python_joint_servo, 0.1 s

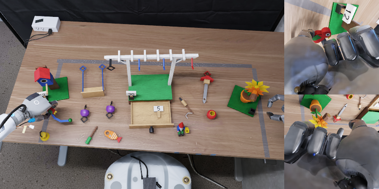R joints -132 -60 68 -111 15 15 27, 399 -423 281, 12 52 -85, -95 30 4, 21, tips -45 -151 233, -41 -177 233, -20 -146 137, 1 -146 132, 19 -154 122. L joints 86 62 -25 -89 64 -45 5, 429 463 81, 21 7 -98, 92 -37 17, 22, tips -33 154 231, -33 187 233, -8 146 136, 12 148 131, 31 153 121. Camera 26 25 1133, 43 2 -90, 5 -100 0
right.servo_j([-2.299, -1.043, 1.191, -1.939, 0.258, 0.266, 0.469])
right.gripper.move(0.021)
right.move_thumb(-0.045, -0.151, 0.233)
right.move_index(-0.041, -0.177, 0.233)
right.move_middle(-0.020, -0.146, 0.137)
right.move_ring(0.001, -0.146, 0.132)
right.move_little(0.019, -0.154, 0.122)
left.servo_j([1.501, 1.078, -0.428, -1.549, 1.124, -0.782, 0.091])
left.gripper.move(0.022)
left.move_thumb(-0.033, 0.154, 0.231)
left.move_index(-0.033, 0.187, 0.233)
left.move_middle(-0.008, 0.146, 0.136)
left.move_ring(0.012, 0.148, 0.131)
left.move_little(0.031, 0.153, 0.121)

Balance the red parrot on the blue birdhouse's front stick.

right.gripper.move(0.022)
right.move_thumb(-0.044, -0.152, 0.233)
right.move_index(-0.041, -0.176, 0.233)
left.servo_j([1.596, 1.049, -0.511, -1.662, 1.301, -0.717, 0.198])
left.gripper.move(0.000)
